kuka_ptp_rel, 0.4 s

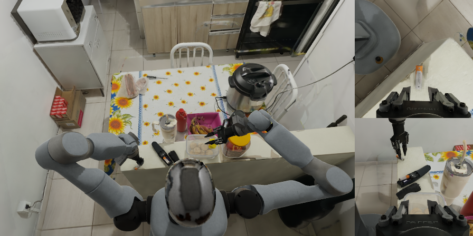R joints -137 -8 108 120 59 -31 -60, 339 -134 204, 6 74 -67, 100 -9 0, 35. L joints 94 61 -31 -132 58 -29 -1, 305 242 31, 4 -4 -100, 69 72 0, 34. Camera -128 30 1229, 51 -2 -86, -7 -100 -2

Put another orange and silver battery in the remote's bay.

R: GRIP(34.8)
L: PTP_REL {A1 1.17, A2 2.20, A3 0.93, A4 0.09, A5 -0.34, A6 2.66, A7 -0.59}
L: GRIP(34.7)
